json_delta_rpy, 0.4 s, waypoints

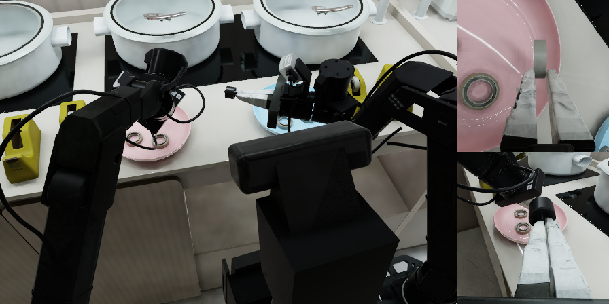R 401 -79 171, 52 85 -1, 85 -52 -1, 4. L 509 69 68, 67 -10 -74, 44 -75 50, 10. Camera -124 101 658, 61 -18 -77, -28 -96 0

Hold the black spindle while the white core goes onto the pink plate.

{"right": {"position": {"x": -0.4, "y": 0.0, "z": 2.2}, "rotation": {"roll": 0.2, "pitch": -0.4, "yaw": 0.1}, "grip": 0.00}, "left": {"position": {"x": -0.3, "y": -0.9, "z": -16.7}, "rotation": {"roll": -0.9, "pitch": 0.9, "yaw": 1.3}, "grip": 0.00}}
